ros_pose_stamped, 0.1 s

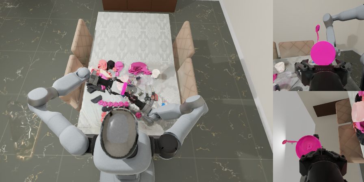R 434 34 259, 52 81 28, 6 29 -95, 2. L 444 43 289, -19 -94 -30, -98 19 0, 101. Camera -140 -50 1361, 47 -1 -88, 2 -100 2
right_pose: {position: {x: 0.4337, y: 0.0342, z: 0.2591}, orientation: {x: -0.565, y: 0.199, z: -0.182, w: 0.779}}
right_gripper: {position: 0.0020}
left_pose: {position: {x: 0.4440, y: 0.0434, z: 0.2890}, orientation: {x: 0.512, y: -0.621, z: 0.376, w: 0.459}}
left_gripper: {position: 0.1010}

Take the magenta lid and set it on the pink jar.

right_pose: {position: {x: 0.4338, y: 0.0339, z: 0.2588}, orientation: {x: -0.565, y: 0.199, z: -0.182, w: 0.780}}
right_gripper: {position: 0.0000}
left_pose: {position: {x: 0.4387, y: 0.0326, z: 0.2954}, orientation: {x: 0.512, y: -0.622, z: 0.373, w: 0.461}}
left_gripper: {position: 0.1018}
